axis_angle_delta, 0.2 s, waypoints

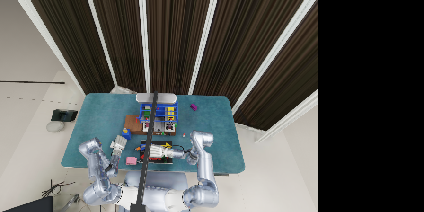R 300 8 104, 0 0 -100, -3 100 0, 78, tips -27 81 124, -39 145 135, -34 77 77, -48 82 64, -65 80 58. L 354 284 50, 5 25 -97, 97 -23 -1, 41, tips -5 96 120, 12 127 148, 13 82 72, 32 78 72, 49 80 66. Camera -93 -35 1273, 56 3 -82, 5 -100 0

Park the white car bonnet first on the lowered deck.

right position: 0.0 0.0 0.0; gripper: 8.4; thumb: 0.0 0.0 0.0; index: 0.0 0.0 0.0
left position: 0.1 0.0 0.9; rotation: 0.39 -0.92 0.07 0.3; gripper: 2.7; thumb: 0.0 0.0 0.0; index: 0.0 0.0 0.0
